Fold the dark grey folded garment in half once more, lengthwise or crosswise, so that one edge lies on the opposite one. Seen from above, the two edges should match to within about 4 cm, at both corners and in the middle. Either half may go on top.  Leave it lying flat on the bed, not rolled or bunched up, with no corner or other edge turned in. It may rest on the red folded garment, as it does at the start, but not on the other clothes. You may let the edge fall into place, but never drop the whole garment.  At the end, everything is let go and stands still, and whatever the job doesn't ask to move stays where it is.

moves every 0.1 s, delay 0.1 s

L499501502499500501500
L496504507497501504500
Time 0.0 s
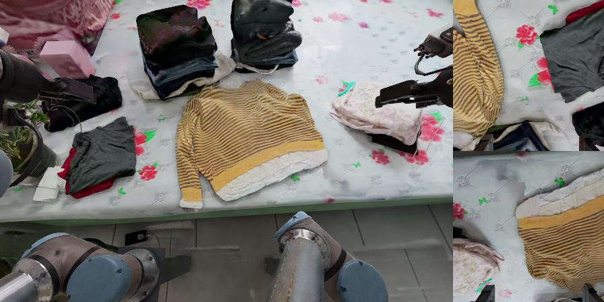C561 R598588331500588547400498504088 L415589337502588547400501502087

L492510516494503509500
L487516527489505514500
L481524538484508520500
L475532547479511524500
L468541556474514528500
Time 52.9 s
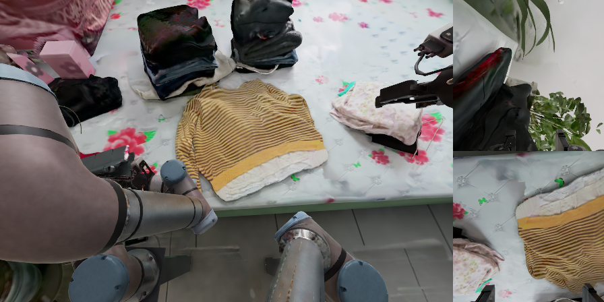C561 R598588331500588547400498504088 L392660313401492511502410457044

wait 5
L506500501
L512500502499500500500
L518500503
L521500503498500500500
L523500503
L523500503498500499500
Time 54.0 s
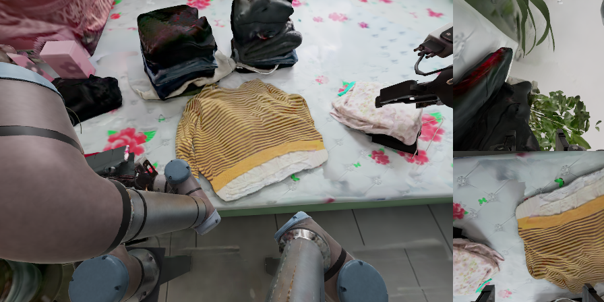C561 R598588331500588547400498504088 L395660314401492511502410457044

L523499504497500499500
L523499504497500499500
L524498505497500499500
L524498505497500499500
L524498505496500499500
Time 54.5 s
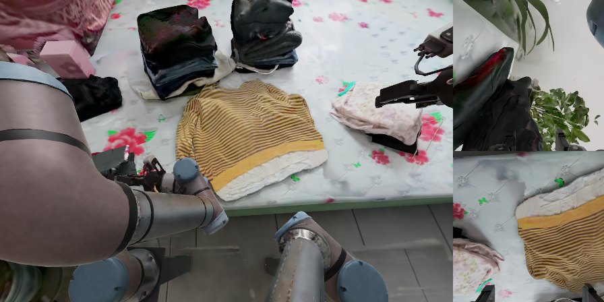C561 R598588331500588547400498504088 L402660315401494512501408460044

L523498505496500499500
L523498506496500499500
L523497507495500499500
L523497507495500499500
L523496508495500498500
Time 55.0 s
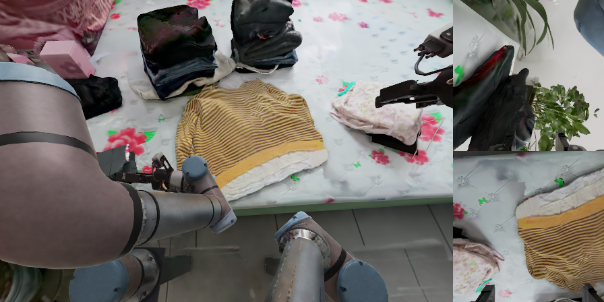C561 R598588331500588547400498504088 L409659317401495512500407464044

L523496508495499498500
L522496508495499498500
L522494509494500498500
L521493509493500498500
L521492510493500498500
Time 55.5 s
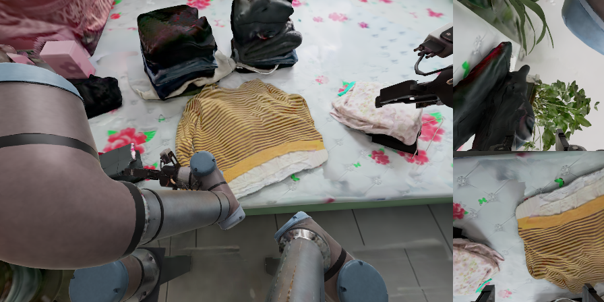C561 R598588331500588547400498504088 L416658319401498512498405469044

L520491511493500497500
L520490511493500497500
L519490511493500497500
L523482518488500496500
L528474526484500495500
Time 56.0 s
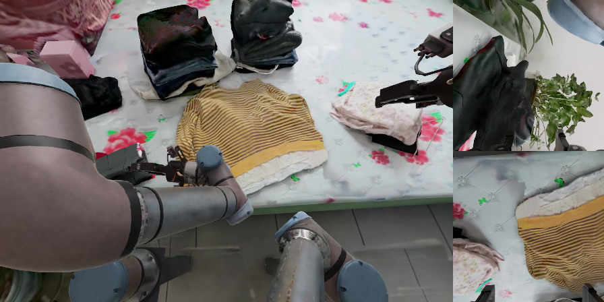C561 R598588331500588547400498504088 L422656322401501512496403476044

L527463533480500493500
L525455538478500492500
L518448540477500492500
L511444540478500492500
L506456531483500494500
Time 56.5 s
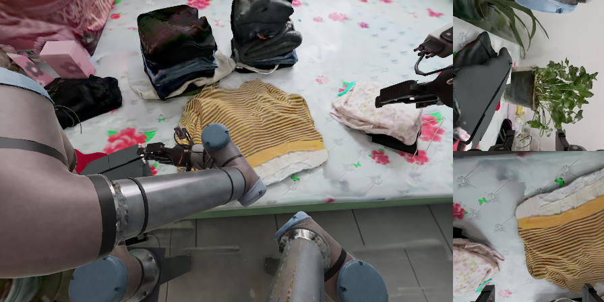C561 R598588331500588547400498504088 L430645332401510510489401496044

L502469521489500496500
L500482512494500498500
L500490506497500499500
L500495503
L500497502
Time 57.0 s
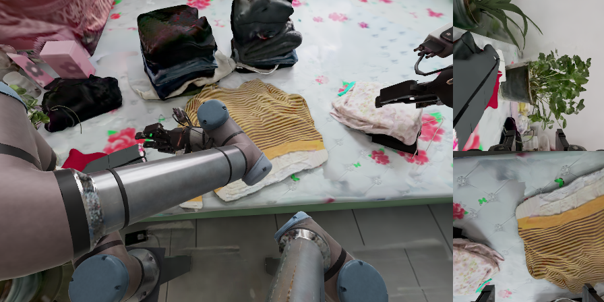C561 R598588331500588547400498504088 L431636338402515509485401508044

hold
hold
hold
hold
hold
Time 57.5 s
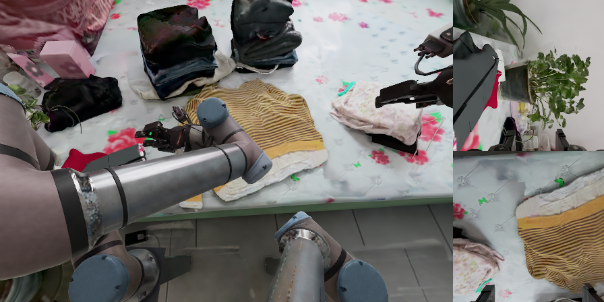C561 R598588331500588547400498504088 L431635338402516509485402509044

hold
hold
hold
hold
hold
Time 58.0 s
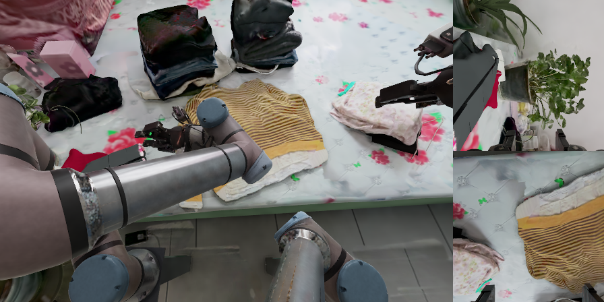C561 R598588331500588547400498504088 L431635338402516509485401509044

hold
hold
hold
hold
hold
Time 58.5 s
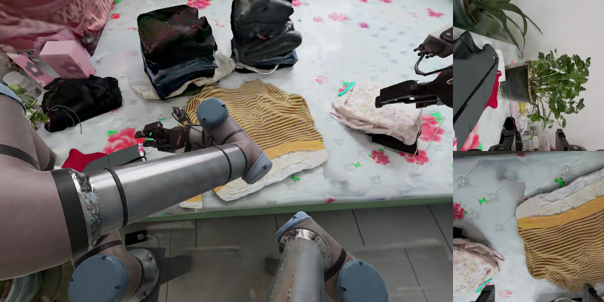C561 R598588331500588547400498504088 L431636338402516509485401508044

done
